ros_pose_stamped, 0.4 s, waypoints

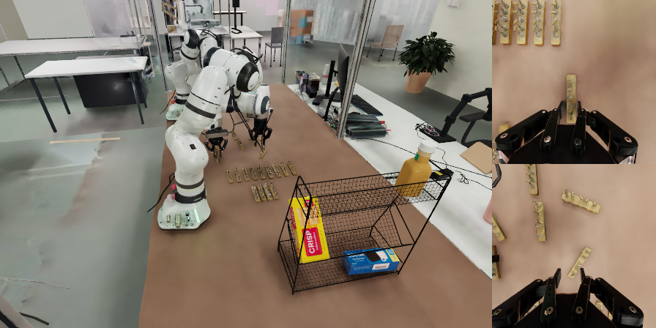R 405 -88 75, -1 -1 -100, 100 2 -1, 46. L 154 -72 21, 1 -18 -98, -100 -2 0, 34. Camera 41 -1402 865, 17 81 -57, 98 -21 0
right_pose: {position: {x: 0.4049, y: -0.0876, z: 0.0753}, orientation: {x: -0.700, y: -0.714, z: 0.005, w: 0.000}}
right_gripper: {position: 0.0460}
left_pose: {position: {x: 0.1536, y: -0.0719, z: 0.0206}, orientation: {x: 0.711, y: -0.698, z: 0.063, w: 0.061}}
left_gripper: {position: 0.0343}

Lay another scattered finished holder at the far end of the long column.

right_pose: {position: {x: 0.4024, y: -0.0827, z: 0.0742}, orientation: {x: -0.698, y: -0.716, z: 0.004, w: 0.001}}
right_gripper: {position: 0.0461}
left_pose: {position: {x: 0.1420, y: -0.0625, z: 0.0731}, orientation: {x: 0.711, y: -0.698, z: 0.060, w: 0.061}}
left_gripper: {position: 0.0336}
